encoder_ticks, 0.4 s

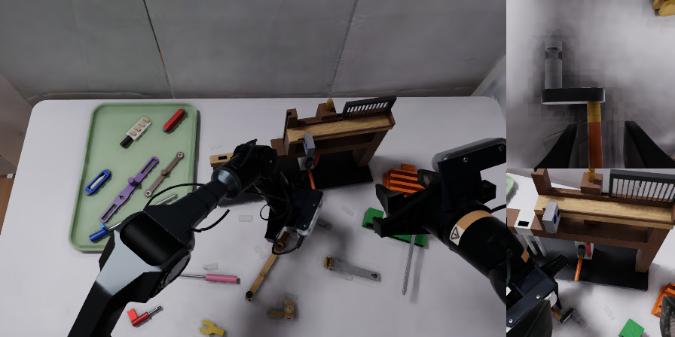R joints 26 56 -57 -12 46 14, 280 -205 329, 71 24 -66, 31 -95 -1, 62. L joints -38 144 -112 -33 62 93, 317 -91 21, -27 -43 -86, -90 44 6, 26. Camera 67 12 864, 41 -1 -91, -1 -100 0
2343,2691,1402,1917,2574,2206,62,1617,3688,777,1671,2752,3101,26

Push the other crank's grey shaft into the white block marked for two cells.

2343,2691,1402,1917,2574,2206,63,1619,3696,772,1670,2748,3106,25
